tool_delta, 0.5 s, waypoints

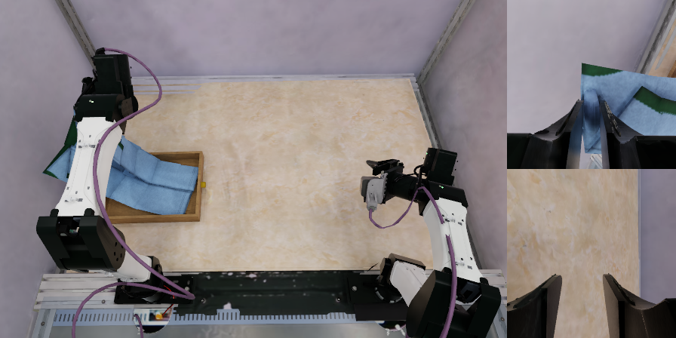R 284 791 450, -69 47 56, 2 -75 66, 39. L -423 629 520, -76 44 48, 62 71 33, 13. Camera 949, -2 86 50, 100 2 0

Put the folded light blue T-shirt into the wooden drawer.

R501499500500499500501 L492493488504494497487
